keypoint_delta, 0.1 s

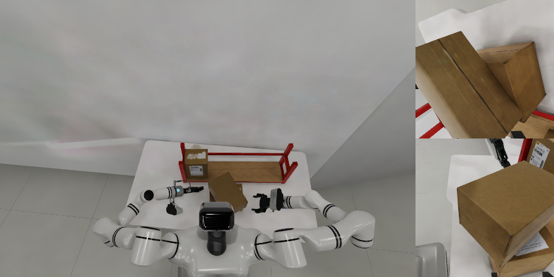R 238 1174 363, -64 74 21, 21 -9 97, 62. L -47 1168 445, 78 54 33, -63 70 33, 0. Camera 1331, -1 83 55, 100 1 0

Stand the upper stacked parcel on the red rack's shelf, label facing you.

R492487538526515469499518473 L503510478507486508506486504
